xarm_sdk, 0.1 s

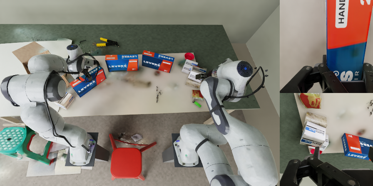R 344 -437 379, 46 2 -89, -2 100 1, 88. L 495 393 131, -2 0 -100, 74 67 -2, 49. Camera -170 -18 1146, 46 -1 -89, 0 -100 2
right.set_servo_cartesian([344.4, -437.1, 379.1, 179.3, 27.4, -179.1])
right.set_gripper_position(850)
left.set_servo_cartesian([495.1, 393.0, 130.5, -178.9, -0.6, 132.2])
left.set_gripper_position(476)

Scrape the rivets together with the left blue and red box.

right.set_servo_cartesian([344.4, -437.1, 379.2, 179.3, 27.4, -179.1])
left.set_servo_cartesian([517.9, 399.3, 129.9, -180.1, 0.0, 132.4])
left.set_gripper_position(91)
